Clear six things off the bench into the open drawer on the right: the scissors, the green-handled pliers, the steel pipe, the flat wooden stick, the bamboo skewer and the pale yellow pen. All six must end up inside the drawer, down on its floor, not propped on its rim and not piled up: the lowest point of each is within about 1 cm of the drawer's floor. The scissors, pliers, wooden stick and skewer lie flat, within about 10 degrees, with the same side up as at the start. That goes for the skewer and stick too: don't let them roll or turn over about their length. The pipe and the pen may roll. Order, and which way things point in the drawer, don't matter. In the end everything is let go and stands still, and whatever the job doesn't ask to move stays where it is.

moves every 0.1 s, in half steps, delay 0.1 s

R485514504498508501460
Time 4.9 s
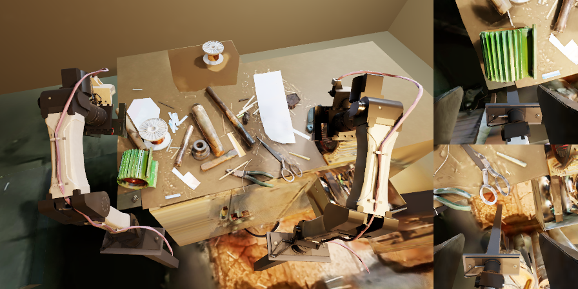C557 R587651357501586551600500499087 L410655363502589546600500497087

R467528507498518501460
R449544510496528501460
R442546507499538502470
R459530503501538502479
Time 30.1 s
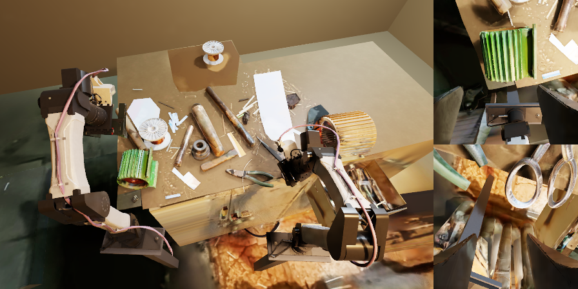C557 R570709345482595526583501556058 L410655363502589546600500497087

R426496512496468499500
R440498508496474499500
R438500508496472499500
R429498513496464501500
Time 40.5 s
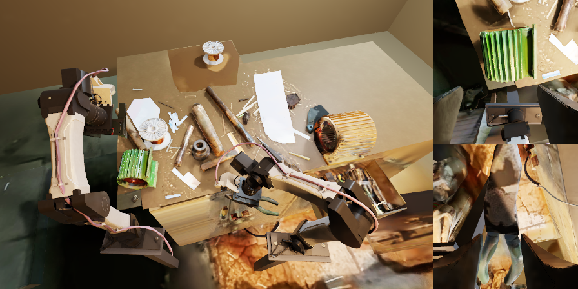C557 R528715325476597495516509598044 L410655363502589546600500497087

hold
hold
hold
hold
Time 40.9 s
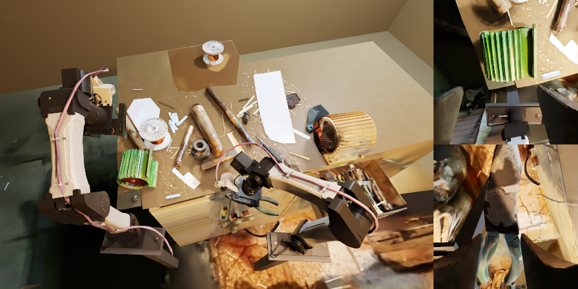C557 R528715325476597495516509598044 L410655363502589546600500497087

hold
hold
R511492509503510503490
R524484518504522507490
R537476529505534511490
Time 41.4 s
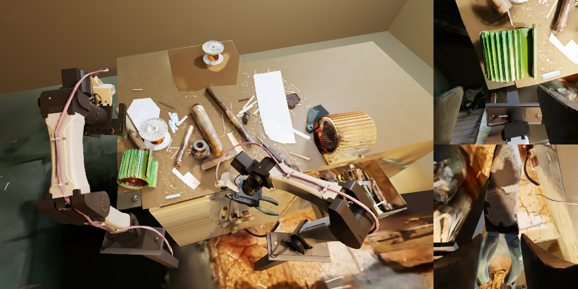C557 R528714326474597497518508598044 L410655363502589546600500497087

R546476531506542513490
R551480528503546512490
R552484523503548512490
R557492518501548510490
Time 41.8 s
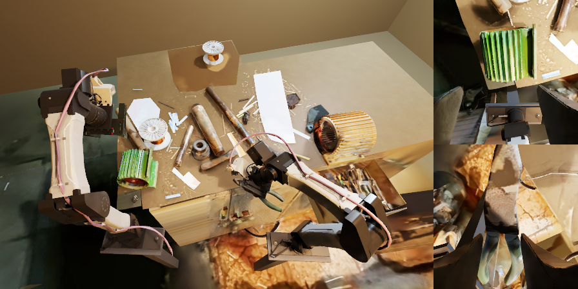C557 R535707334467594512540502592044 L410655363502589546600500497087

R559496513499548511490
R561498512498548509490
R563500510498548507490
R566504507497550505490
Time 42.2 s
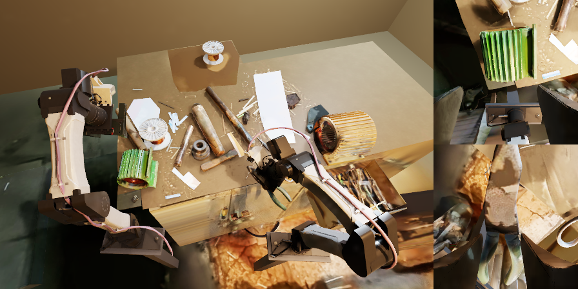C557 R545703339467591526563501577044 L410655363502589546600500497087

R569508504497550503490
R575512500494552502490
R581516499492552500490
R586520495489552499490
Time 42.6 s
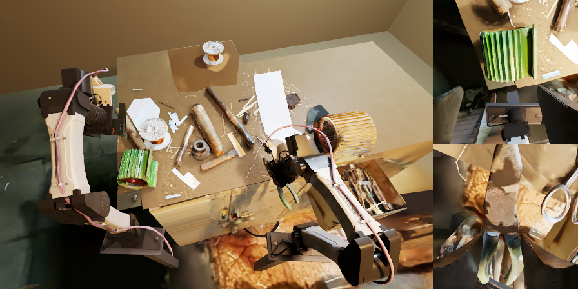C557 R557700342473589536582502557044 L410655363502589546600500497087

R587522493489550499490
R586522489487548497490
R586524487487548497490
R557522489489532499490
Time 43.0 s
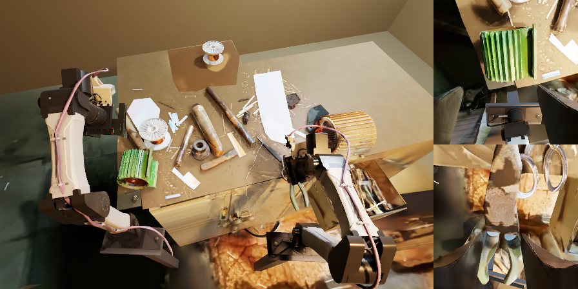C557 R572700342485591540595503530044 L410655363502589546600500497087

R559522490488532501490
R568524490486536502490
R554522492488530501490
R557516497490530503490
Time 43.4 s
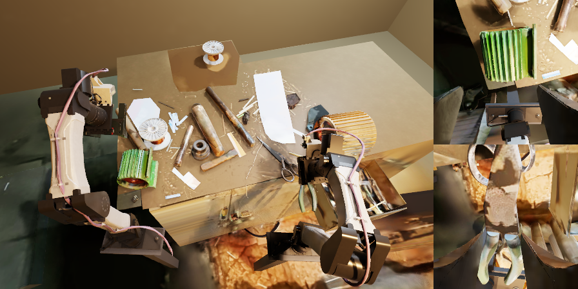C557 R584702341494592538599503510044 L410655363502589546600500497087

R568512498490536503490
R556510501490530503490
R561510502492530502490
R569512502493536504490
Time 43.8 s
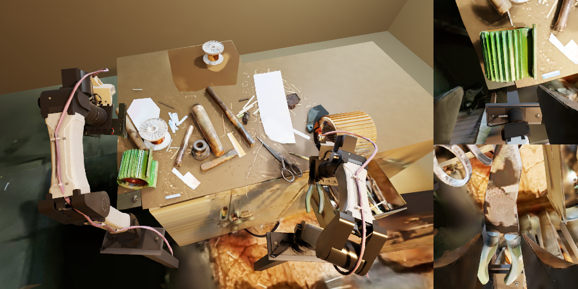C557 R593703340500594534600503492044 L410655363502589546600500497087

R559512503495530503490
R563516504495532503490
R572516507497536503490
R567516509497532503490
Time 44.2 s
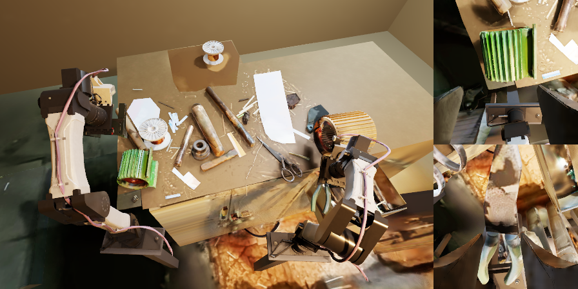C557 R603705339504595531596505474044 L410655363502589546600500497087

R566522507497532503490
R572526507497534503490
R571526508497532503490
R571530508497534505490
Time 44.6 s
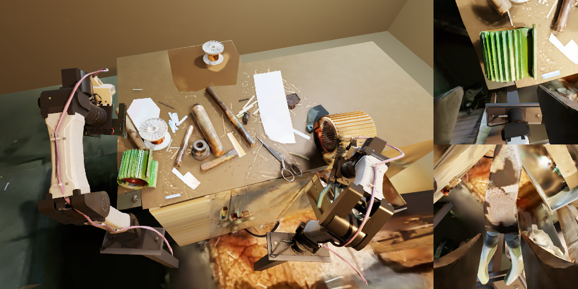C557 R615707340508595529590506456044 L410655363502589546600500497087

R575534509499536504490
R575534511499534504490
R573540509499534504490
R575542511501536504490
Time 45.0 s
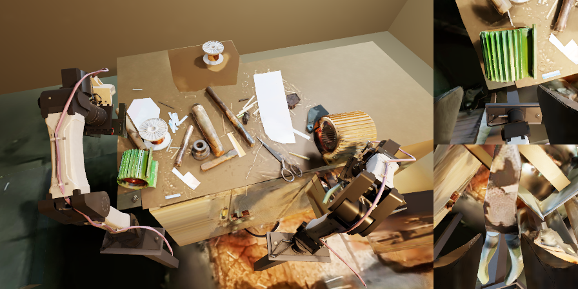C557 R627712341511596527580507441044 L410655363502589546600500497087

R578546512503536503490
R575548511503536503490
R574552513503536503490
R574554513503536503490
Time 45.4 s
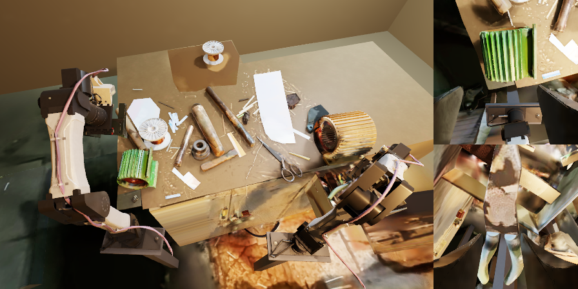C557 R639718343516595526568509427044 L410655363502589546600500497087

R575558515501538504490
R573560516501540504490
R564558516501538504490
R557564520499542504490
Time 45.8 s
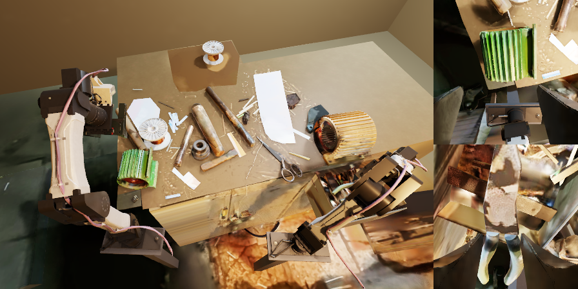C557 R650724346519595526556511418044 L410655363502589546600500497087

R552570525498548507490
R536556519497538505490
R514562521496534507490
R501572527494530508490
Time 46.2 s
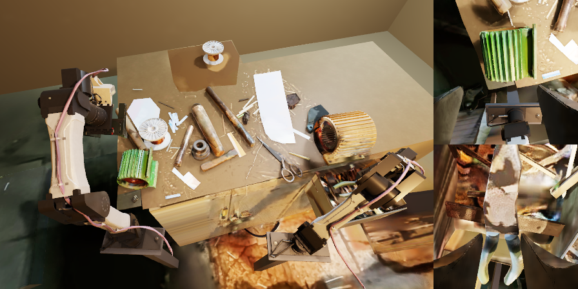C557 R658734349522595520536512407044 L410655363502589546600500497087

R500572531493526506490
R491584529495518505490
R492584525497512503490
R495580520496508501490
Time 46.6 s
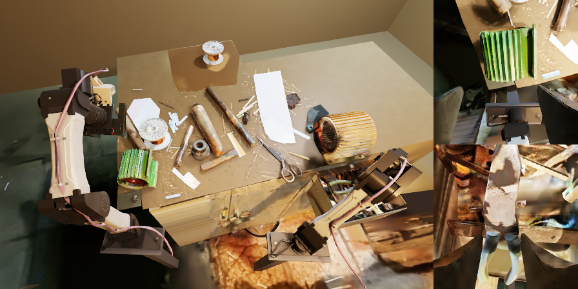C557 R659744354522596516525511404044 L410655363502589546600500497087

R490560509495504503490
R491552506
R498546509
R498550507
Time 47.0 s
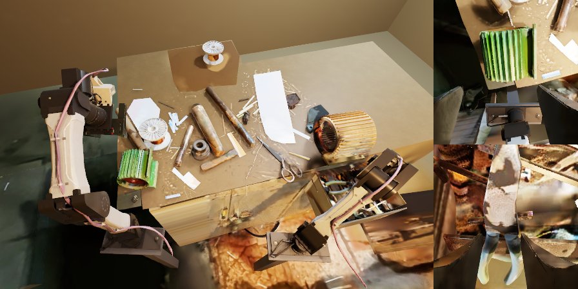C557 R658751355521596515523510403044 L410655363502589546600500497087

R491548505
R490544503
R492540502
R492540502
